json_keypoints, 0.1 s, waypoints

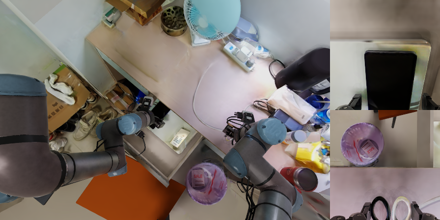R 601 -308 46, 0 1 -100, 12 99 1, 61. L 524 61 -79, 42 -6 -91, 13 99 0, 88. Camera 384 -91 874, 19 13 -97, 55 -84 0
{"right": {"points": [601.2, -308.8, 166.4, 596.1, -348.3, 46.2, 606.2, -268.1, 46.6]}, "left": {"points": [473.9, 67.8, 30.1, 530.8, 114.4, -78.9, 517.3, 7.7, -78.5]}}

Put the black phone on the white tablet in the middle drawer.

{"right": {"points": [601.5, -309.3, 165.6, 599.0, -328.7, 45.5, 603.8, -288.5, 45.7]}, "left": {"points": [484.9, 72.1, 55.2, 540.8, 119.5, -54.0, 528.2, 12.7, -53.8]}}
